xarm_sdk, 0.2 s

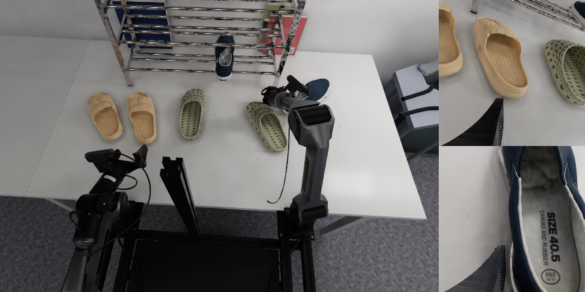R 461 -324 44, 41 -57 -71, -79 -61 3, 95. L 167 266 139, 91 -15 -38, 0 -93 36, 100. Camera -200 -24 892, 47 0 -88, 4 -100 2
right.set_servo_cartesian([460.7, -323.7, 43.8, 177.4, -44.8, -50.4])
right.set_gripper_position(810)
left.set_servo_cartesian([166.8, 265.8, 139.3, 135.9, -58.5, 39.4])
left.set_gripper_position(850)

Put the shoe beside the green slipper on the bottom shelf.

right.set_servo_cartesian([468.7, -325.6, 32.2, 179.1, -44.6, -51.4])
right.set_gripper_position(820)
